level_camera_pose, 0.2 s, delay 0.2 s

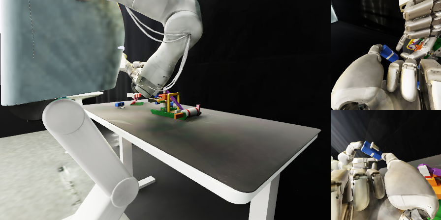R -79 -2 985, 34 -45 83, 87 -18 -45, 31, tips -38 -76 202, -33 -111 201, -18 -75 101, 2 -78 93, 20 -85 82. L -84 -31 1000, 65 -5 -76, 40 87 29, 58, tips -53 68 199, -54 137 199, -21 77 100, 0 79 94, 18 86 83. Camera 200, 0 19 98, 100 0 0
R480499496534455583587482455031t500500500i500500500m500500500r500500500l500500500 L479492500565495424540587529058t500500500i500500500m500500500r500500500l500500500

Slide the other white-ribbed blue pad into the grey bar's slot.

R479502492534455583587482454032 L479495500564497423537589527015
